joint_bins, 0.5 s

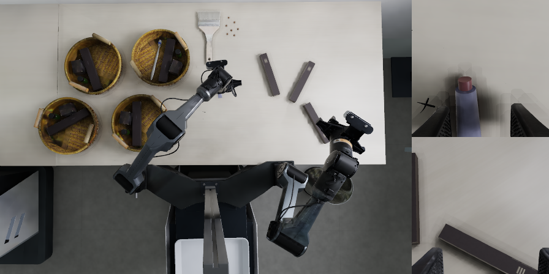R joints -32 45 -47 -4 58 5, 172 -429 269, 52 -38 -76, -60 -80 0, 56. L joints -43 144 -119 -2 67 -49, 361 -57 20, 5 -5 -100, 8 -100 6, 35. Camera 110 2 1146, 4 1 -100, -3 -100 -1

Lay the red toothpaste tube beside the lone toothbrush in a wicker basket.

128 128 128 128 128 128 144 128 133 124 128 130 128 93
